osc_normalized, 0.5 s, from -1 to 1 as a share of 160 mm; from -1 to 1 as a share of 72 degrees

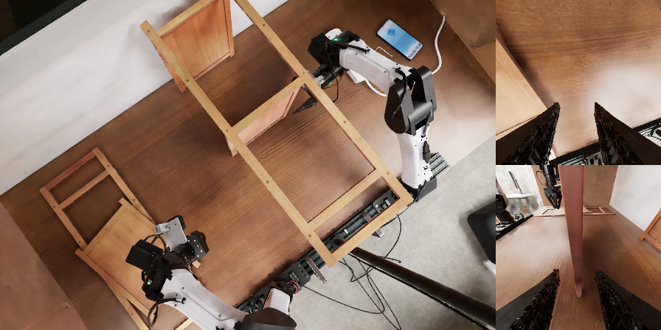R 436 -112 106, -4 96 -29, 100 3 -3, 48. L 277 358 87, 10 -26 -96, -12 -96 25, 51. Camera 293 165 950, 8 -7 -99, -59 -80 1

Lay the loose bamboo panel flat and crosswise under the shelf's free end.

[-0.003, 0.044, -0.017, -0.003, -0.009, 0.009, -0.03, -0.139, 0.197, -0.087, 0.101, 0.043, 0.181, -0.11]
